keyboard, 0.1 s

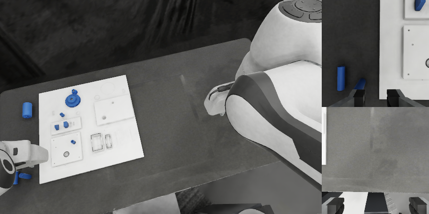R 198 474 228, 2 100 -3, 96 -1 29, 77. L -459 703 117, 0 100 -1, 96 0 27, 24. Camera 790, -1 90 43, 100 1 0

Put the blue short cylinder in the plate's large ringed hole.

L> a3 f2 s2
